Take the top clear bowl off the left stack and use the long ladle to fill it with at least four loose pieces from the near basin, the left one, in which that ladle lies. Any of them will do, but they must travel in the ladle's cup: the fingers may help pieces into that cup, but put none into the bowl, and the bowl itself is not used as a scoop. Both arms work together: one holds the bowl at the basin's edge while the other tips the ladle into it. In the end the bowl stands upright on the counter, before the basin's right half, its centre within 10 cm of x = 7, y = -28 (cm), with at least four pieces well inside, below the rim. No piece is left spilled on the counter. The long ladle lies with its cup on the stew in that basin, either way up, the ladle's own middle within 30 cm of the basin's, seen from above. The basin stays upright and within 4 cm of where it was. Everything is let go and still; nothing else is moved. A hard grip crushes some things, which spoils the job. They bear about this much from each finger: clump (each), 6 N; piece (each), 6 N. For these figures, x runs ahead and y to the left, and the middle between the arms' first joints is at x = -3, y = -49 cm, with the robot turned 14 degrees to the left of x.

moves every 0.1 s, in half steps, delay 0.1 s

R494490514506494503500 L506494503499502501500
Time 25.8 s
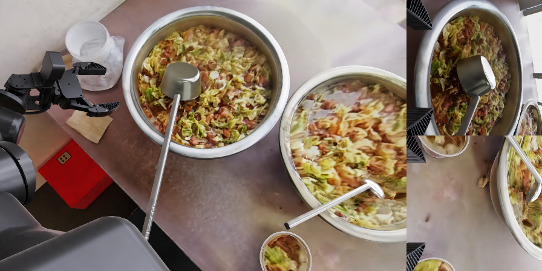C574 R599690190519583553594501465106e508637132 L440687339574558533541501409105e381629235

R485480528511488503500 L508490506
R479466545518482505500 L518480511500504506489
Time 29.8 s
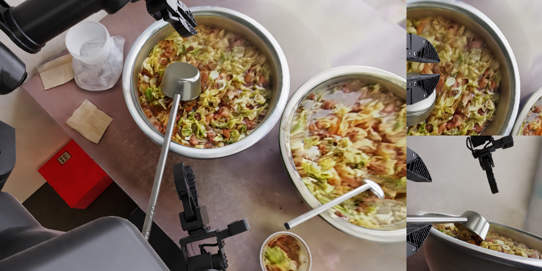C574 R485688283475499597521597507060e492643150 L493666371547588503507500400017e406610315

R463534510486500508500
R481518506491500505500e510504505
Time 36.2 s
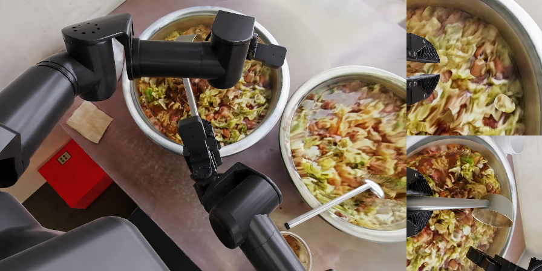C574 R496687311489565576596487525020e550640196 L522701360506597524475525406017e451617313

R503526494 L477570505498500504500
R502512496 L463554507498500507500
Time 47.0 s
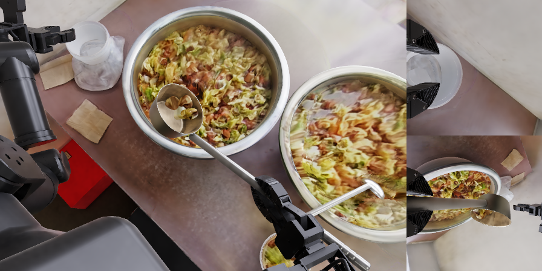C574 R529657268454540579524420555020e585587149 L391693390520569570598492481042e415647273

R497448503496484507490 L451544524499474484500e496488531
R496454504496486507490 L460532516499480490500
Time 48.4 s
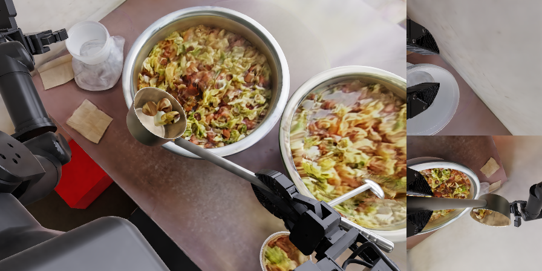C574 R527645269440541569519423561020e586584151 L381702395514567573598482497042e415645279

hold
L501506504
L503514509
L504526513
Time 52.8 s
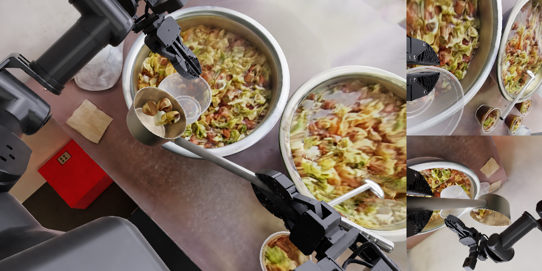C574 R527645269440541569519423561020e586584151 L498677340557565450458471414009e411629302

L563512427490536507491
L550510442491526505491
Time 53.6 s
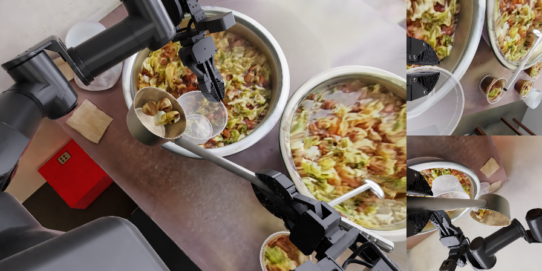C574 R527645269440541569519423561020e586584151 L511679325538563433439463430009e425626309

hold
R503500497496502504490
R506502495490502507490 L500502500
R512504495480504511490
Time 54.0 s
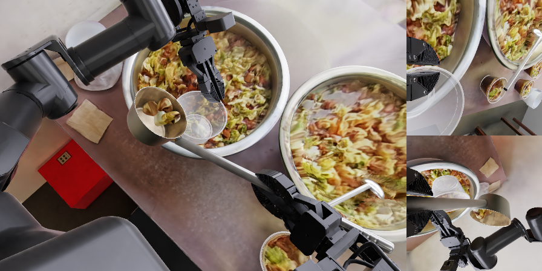C574 R527645268440541569521425563020e586584151 L511679325538563433439462430009e425626309

R514502495473504515490 Le490482512
R517500498465506519490 Le488480517
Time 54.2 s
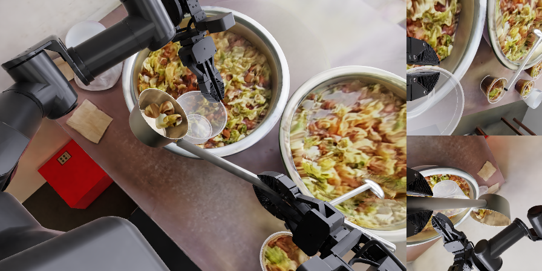C574 R528646268439543567524430567020e586583151 L510679325538563433439462430009e425626309

R517498498462508521490 L496504501
R517492501457508524490 L500502497
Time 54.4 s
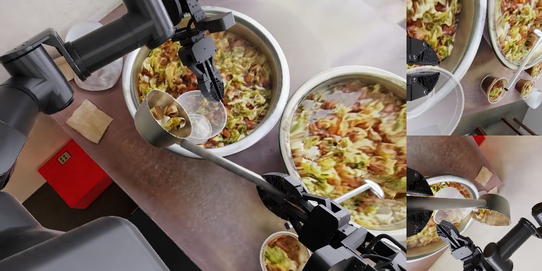C574 R530646267437548561532445577020e586582151 L510679325538564433439462430009e424624311

R515490502452510525490
R515486508452510525490
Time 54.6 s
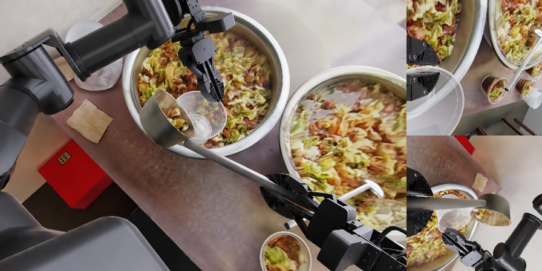C574 R532646266435552555540462583020e587581153 L510680325538564433439462430009e424624311

R514486509451508527490 Le490478515
R515486513450508525490e512498549 Le491478517
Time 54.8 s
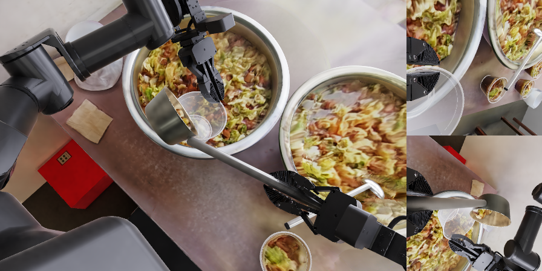C574 R533645266431554548546483587020e588580156 L511680324538563432439462430009e423623311

R515484516451508524490e512500554 L496502504
R512482519454508527490
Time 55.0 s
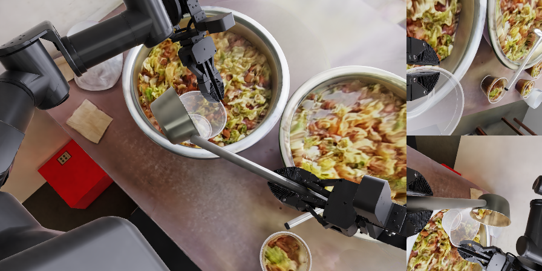C574 R535644267427556540550504586020e589579161 L510680325538564433439463430009e423621312

R512482519455508525490
R513484520458508523490
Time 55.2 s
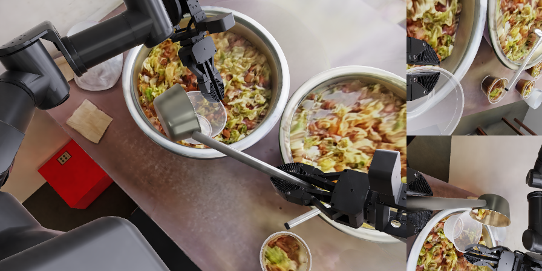C574 R536643269423555532552524582020e590579167 L510680325538564433439462430009e423621312

R513484520461506520490 Le494484511
R511486517463506518490 Le494482511
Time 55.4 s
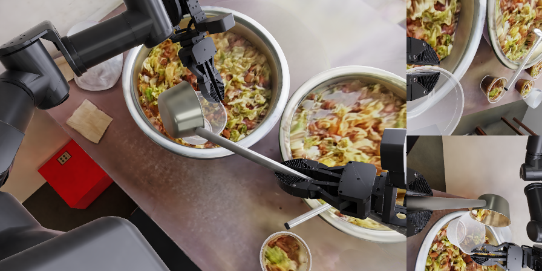C574 R537641270419553527551540576020e591577174 L511680324538563432439462430009e423621313

R512486519464506520490
R511486517468506519490
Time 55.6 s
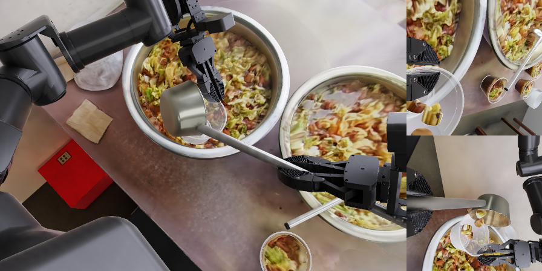C574 R538640272416550522550553568020e591577180 L510680325538564433439462430009e422620314

R511490515470506517490e494508552
R513490505477506513490e495508530
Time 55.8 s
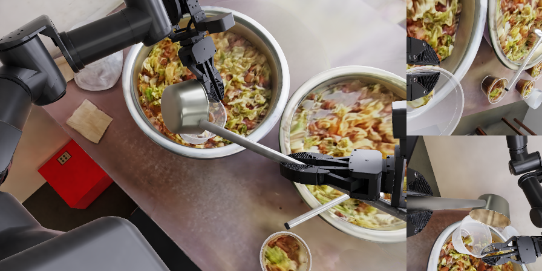C574 R539639273414548519548561562020e590576185 L510680325538564433439463430009e422619314

R510486499484506509490 L501498499
R518478472491508505490 L497496500503498497491
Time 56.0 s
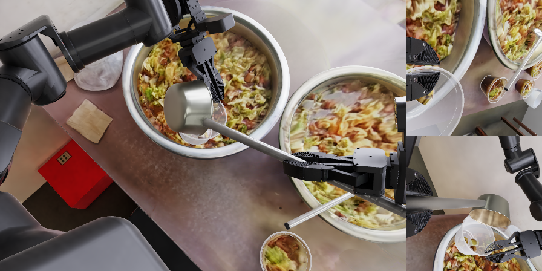C574 R541639274413546517547570554020e590577187 L510680325538563433439462430009e422619314

R527472453496512504490 L497492500506496495491e472486505
R539468433498518504490 L490490495509492495491e450484500
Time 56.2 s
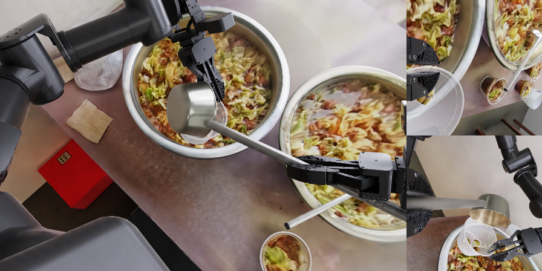C574 R542637271413545519548572551020e590576184 L511679325540564434439464429009e420619314

R541468424500522503490 L485488490512490492491
R535478435501526504490e490508384 L477486478512482492491
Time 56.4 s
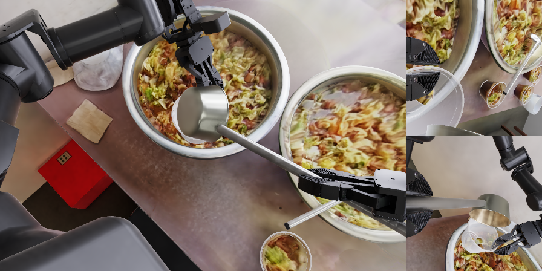C574 R547634264414545525551572547020e591575174 L510678325544565438441469426009e415617314

R530488450500530506490e484516398 L468486472512476492491
R518502470500530508490 L462486462510474493491
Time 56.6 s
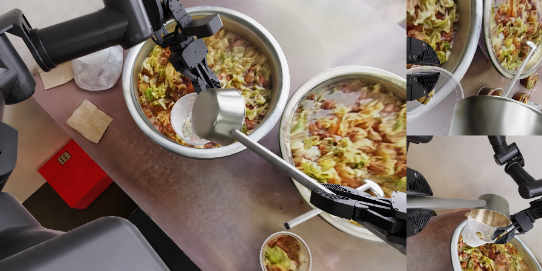C574 R551633258417544534555573541020e590576163 L508676323551566445446475420009e406615312

R512512483500530508490 L458490455507472496491
R503514494501522507490 L462496459504478499491
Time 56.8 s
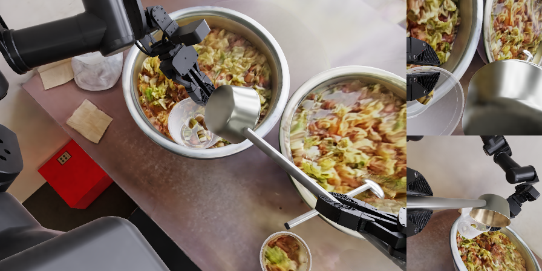C574 R553633256419543541557573536020e588577157 L506675321557567451452479415009e399612310

R500510497500514506490 L467498465503484500491
R497504497500506503490 L482500481500492500491
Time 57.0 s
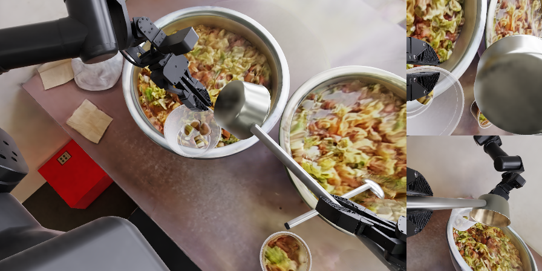C574 R554635256423541549559575530020e587578151 L502674317562567459461481410009e390606308

R497500497 L490500490
R496496498
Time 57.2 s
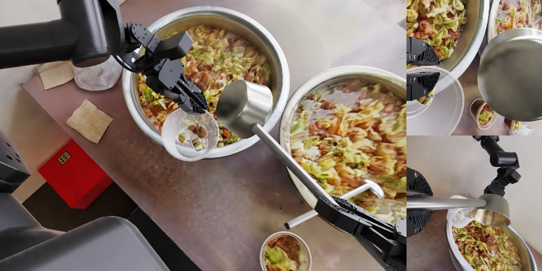C574 R554636256424541550560575529020e586578150 L500674315563567460463481409009e387604307

R496496498
R497496500
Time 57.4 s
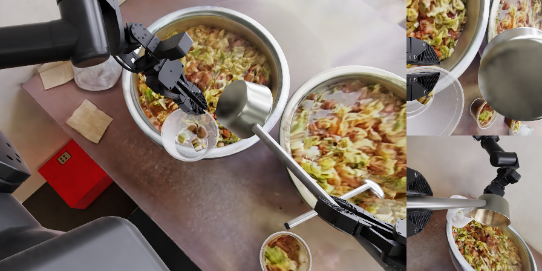C574 R553636256424541550560575529020e586578150 L500674315563567460463481409009e387604307

R497496500
hold
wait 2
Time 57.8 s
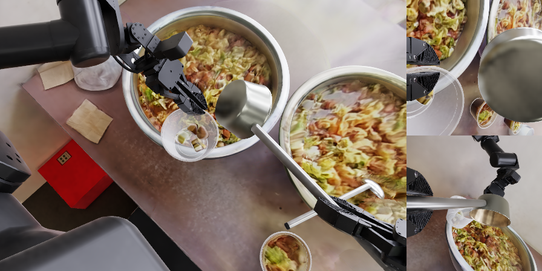C574 R553635256424541550559575529020e586578150 L500674315563567460463481409009e387603307

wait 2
R497502503500502503490 L488502487501498501491
R494506505 L475504474501496501491
R483522514498506504490 L456506453500494500491
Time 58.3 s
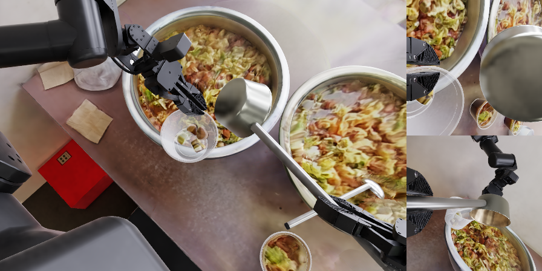C574 R553635256424540551559576529020e586579150 L499674314563567462464481409009e385601307

R470536520498512507490 L444508440500492500491
R446554533498518513490 L428516425500490503491
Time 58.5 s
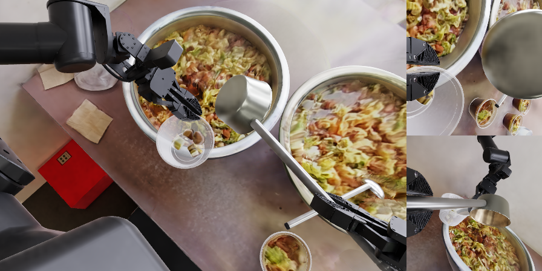C574 R551637258425538554558576527020e586580151 L495673310566566464467483407009e383591308

R431568543495522515490 L418522418500490506491
R415578552494524520490 L411538419497486508491
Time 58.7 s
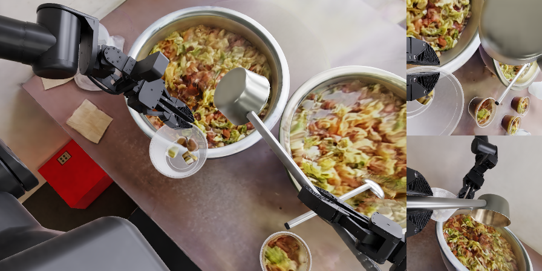C574 R547642263428535560557579523020e586582151 L490673304568566468471485406009e384575311

R406582557495526521490 L419542431496480504491
R399584561496528523490 L431550449497474503491
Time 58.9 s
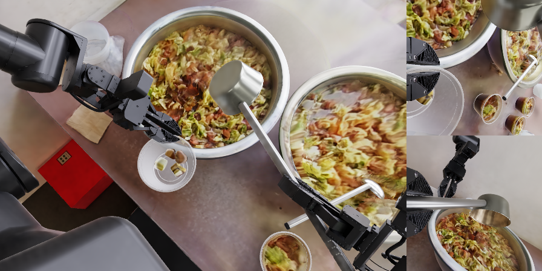C574 R539650270432531566554583516020e587587154 L482677297569567472477484404009e386567312

R394584563495528524490e486598546 L439560464497472503491e486530494
R392580563495526524490e473612550 L444572473497468503491
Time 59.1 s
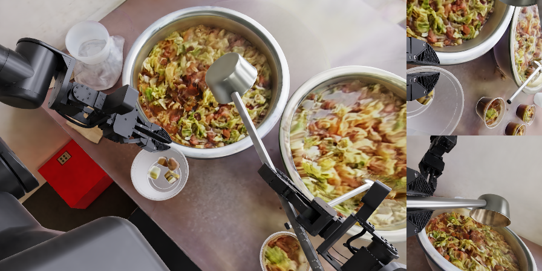C574 R531658277438527574549586509020e586595159 L476682293571567479486484402009e385568312

R393574564496526523490 L447580481497466503491
R400570552499528523490 L454586486496468501491
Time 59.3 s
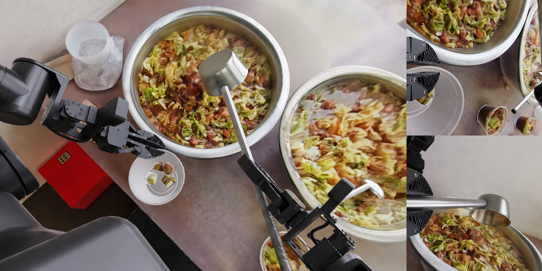C574 R521666284444524579543590503020e583606164 L471689291573567488498484401009e383573310

R400568536499528523490 L458590490497468500491
R402570509501526524490 L465590494499472501491
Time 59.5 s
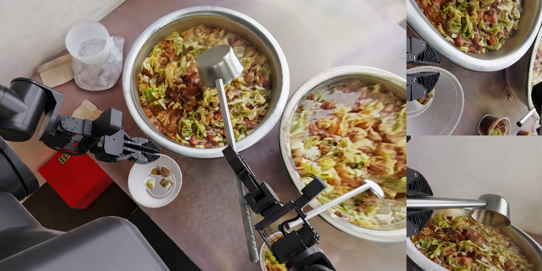C574 R513672290452520585536593499020e578616169 L467697291574567496509483402009e379582306

R401564491502524526490 L469586493499476501491
R410560477503522524490e404590485 L479572498499482501491
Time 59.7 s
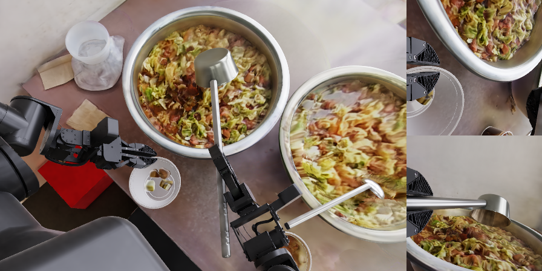C574 R505679291460516590528596496020e571626171 L464705290574567502519483403009e376591302

R416556471503520521490e400580478 L483560497499486501491
R434548476505518517490 L492544497500494500491
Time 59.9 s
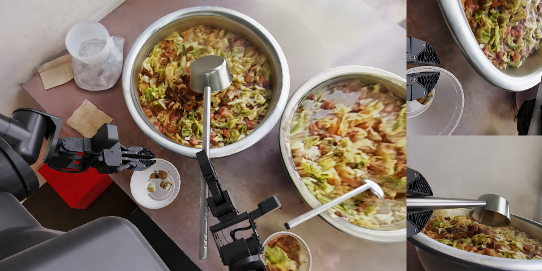C574 R497685289466512593520598495020e562635170 L462712290574567507525483405009e374597297

R446544480507514516490 L497532497
R458536487507510513490 L500520500
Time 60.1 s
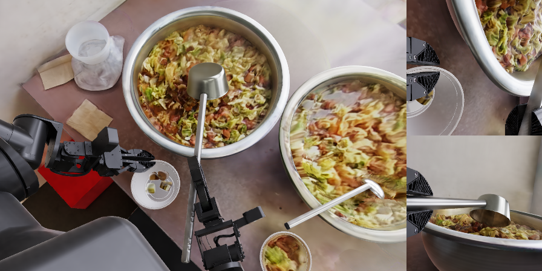C574 R493689287471509595515599495020e555639169 L461716290573568508526483405009e374600295

R466532490505508509490 L500516500
R476520495504504504490 L500510497
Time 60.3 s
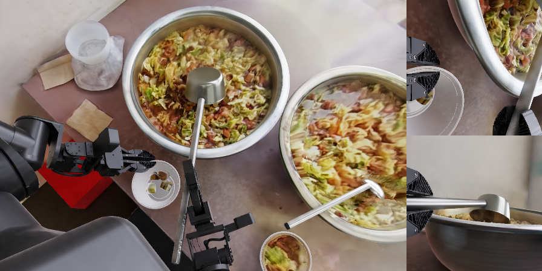C574 R489694286475506597509600497020e548644169 L461718290574567508526483405009e374602293

R480514496504502504490 L500504497
R487508498 L497504497
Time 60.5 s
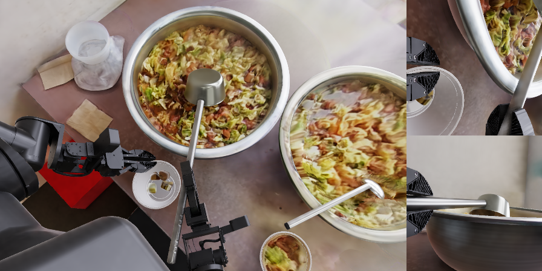C574 R488696286477504597507600498020e544645169 L462718290574567508526483405009e374603293

R489504497 L497504497
R490500498 L497504497
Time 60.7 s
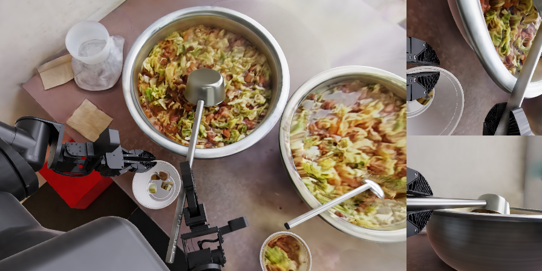C574 R487696286478503597507600499020e543646170 L462718290574567508526483405009e374603293

R490500498 L497504497
R492500497 L497504497
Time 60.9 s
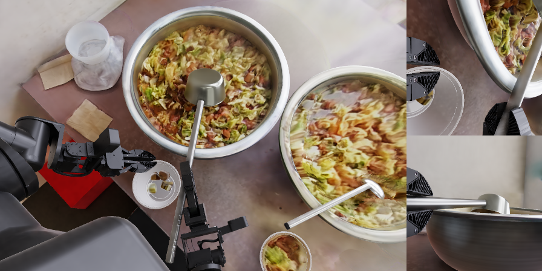C574 R487696286478503597507600499020e543646170 L462718290574567508526483405009e374603293

R493500498 L499504499
R496500498 L499504499
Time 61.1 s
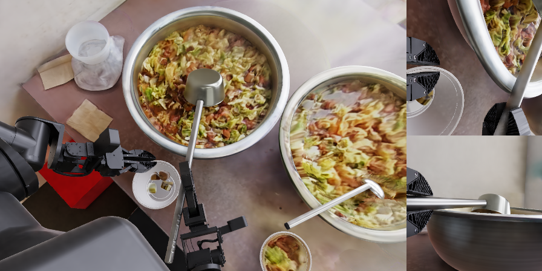C574 R487696285477503597507600499020e543646170 L462718290574567508526483405009e374603293

L497504497
L497504497
L496504498
R500500500500500500536 L496504498500498503531
R500500500500500500536 L497504497500498503531
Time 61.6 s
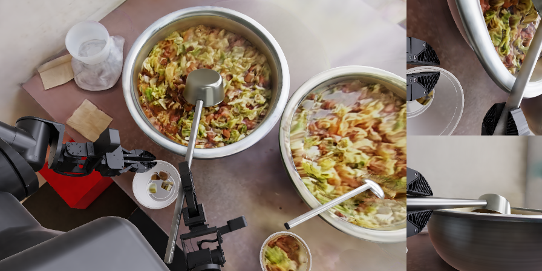C574 R486696285477503597507600499021e543646170 L462718291574567508526483405011e374603293

R500500500500500500532 L499500496500500500526
R501500501500500500515 L503496500499500499511
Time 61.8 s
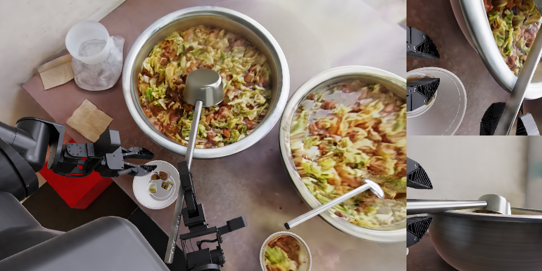C574 R486696285477503597506600499045e543646170 L461719290573568509527483405032e374603293

R501502501500500500505
hold
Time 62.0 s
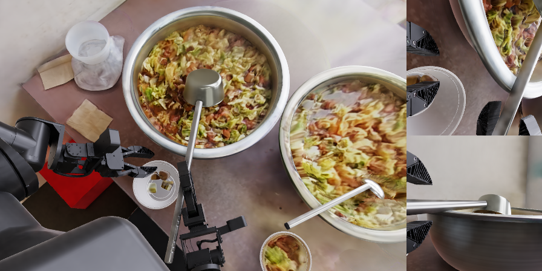C574 R486696285477503597506600499053e543646170 L462719290573567508527482405039e374603293

hold
hold
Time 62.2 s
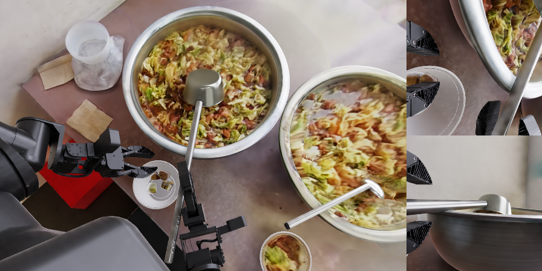C574 R486696285477503597506600499054e543646170 L462719290573568508527482405039e374603293

R513500493 L490484501
R526500487 L482466501
R545500478 L466442502
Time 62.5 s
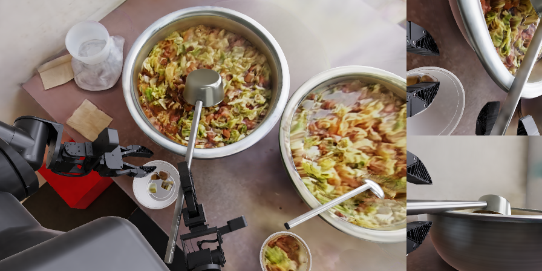C574 R487696285476502597506600499054e544645169 L461717291573568508527483405039e374600295

R556496475 L456428500
R555480474 L443424512
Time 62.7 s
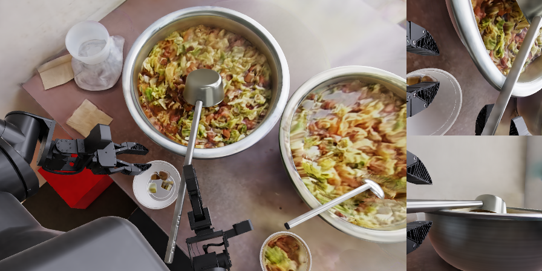C574 R491696282476502597506600499054e547644167 L457710291574567509527483405039e374594299

R549466476 L438422522
R533444480 L434428534
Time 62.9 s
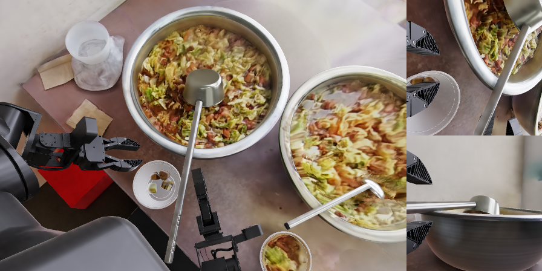C574 R497694280477503597506600499054e551641164 L452702294574567509527483405039e377585304

R523432484e527472453 L435432539
R513434491e517478460 L444448533
